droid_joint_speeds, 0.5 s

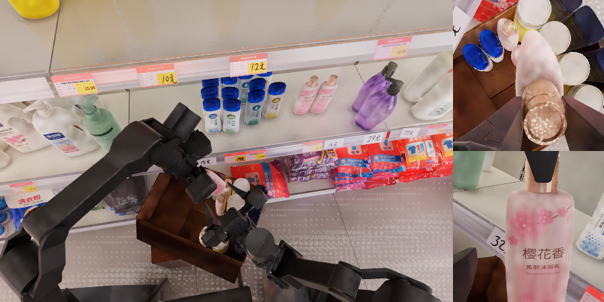R joints 55 87 13 65 23 -15, 260 -56 116, 84 52 -15, 54 -78 32, 78. L joints -41 113 105 -66 12 13, 311 -4 152, 8 -35 -93, -83 -54 13, 17. Camera 56 -58 781, 45 -3 -89, -6 -100 1

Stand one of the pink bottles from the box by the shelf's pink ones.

[0.00, 0.00, 0.00, 0.00, 0.00, 0.00, 0.09, 0.00, 0.00, 0.00, 0.00, 0.00, 0.00, 0.90]
